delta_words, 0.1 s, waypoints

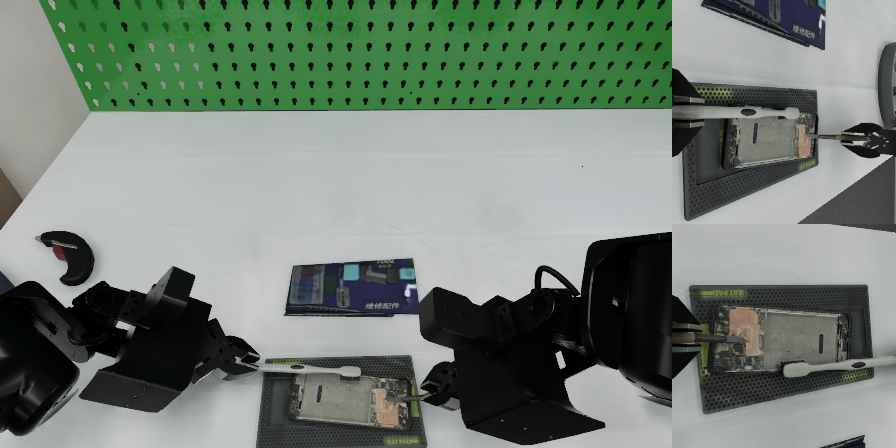R 130 524 219, -47 88 4, 9 0 100, 9. L -119 537 263, 82 58 -2, -2 0 -100, 10. Camera 580, 0 71 71, 100 -1 0

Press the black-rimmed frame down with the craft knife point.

R down 1 tipaway 0 close 9 L left 4 near 49 tipaway 0 close 7
